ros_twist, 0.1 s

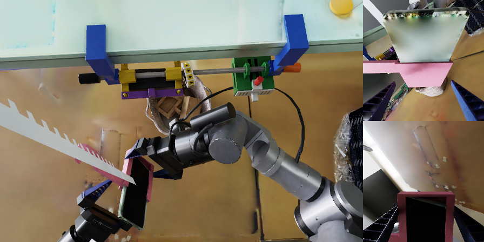R 311 115 178, -12 77 -63, -45 -61 -65, 94. L 245 146 197, 70 -69 16, -45 -61 -65, 102. Camera 253 2 924, 24 0 -97, 0 -100 0

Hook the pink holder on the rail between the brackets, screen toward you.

right_twist: {linear: {x: 0.000, y: 0.000, z: 0.000}, angular: {x: 0.00, y: 0.00, z: 0.00}}
right_gripper: {position: 0.053}
left_twist: {linear: {x: -0.016, y: 0.015, z: -0.001}, angular: {x: 0.00, y: 0.00, z: 0.00}}
left_gripper: {position: 0.103}
